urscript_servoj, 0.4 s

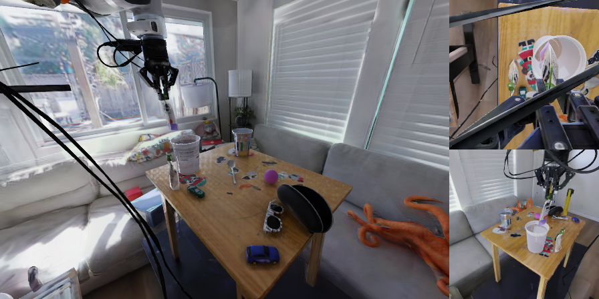R joints -4 -5 26 -88 1 85 114, 485 200 304, 2 -1 -100, 100 -2 2, 18. Camera 200 -388 357, 64 66 -38, 71 -70 -3
servoj([-0.0689, -0.0820, 0.4460, -1.5329, 0.0128, 1.4802, 1.9840])
rq_move(202)

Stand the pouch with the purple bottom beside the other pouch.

servoj([-0.0120, -0.2551, 0.4496, -1.9700, 0.1044, 1.7396, 1.8827])
rq_move(254)
